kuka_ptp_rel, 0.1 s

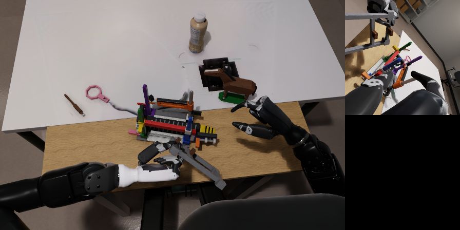R joints -22 -36 7 -25 0 4 20, 402 -116 262, 19 92 -35, 66 14 74, 28, tips -1 91 172, -1 140 179, -14 100 120, -32 100 120, -50 102 118. L joints -57 56 -70 -37 136 -7 15, 352 35 232, 82 -58 0, -54 -77 -35, 7, tips -1 107 160, -4 135 172, 7 102 116, 26 106 115, 44 111 111. Camera 117 64 872, 44 -3 -90, -8 -100 0

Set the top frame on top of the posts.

R: PTP_REL {A1 -1.34, A2 -0.22, A3 1.47, A4 0.89, A5 1.77, A6 -0.11, A7 2.28}
R: GRIP(25.2)
L: GRIP(0.0)
